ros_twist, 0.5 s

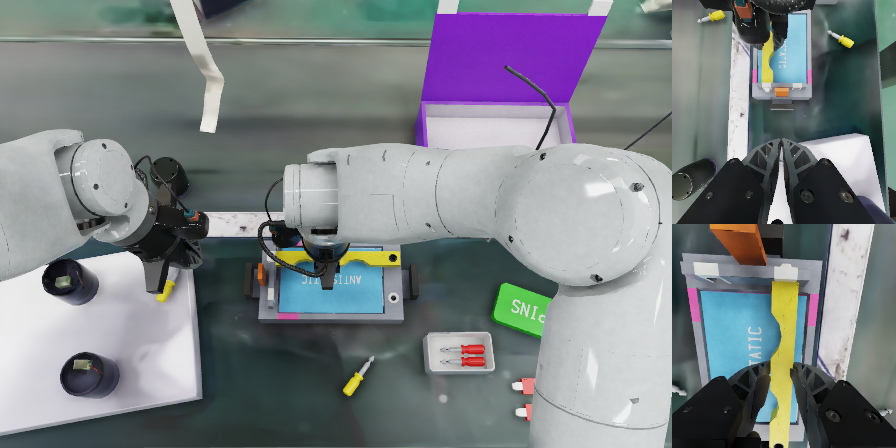R 370 6 48, 2 0 -100, 100 2 2, 24. L 334 203 145, 0 -26 -97, -100 -1 0, 0. Camera 96 -2 859, 38 0 -92, 1 -100 1

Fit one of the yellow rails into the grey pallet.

right_twist: {linear: {x: 0.000, y: 0.002, z: 0.001}, angular: {x: 0.00, y: 0.01, z: 0.00}}
right_gripper: {position: 0.039}
left_twist: {linear: {x: 0.000, y: 0.000, z: 0.000}, angular: {x: 0.00, y: 0.00, z: 0.00}}
left_gripper: {position: 0.000}
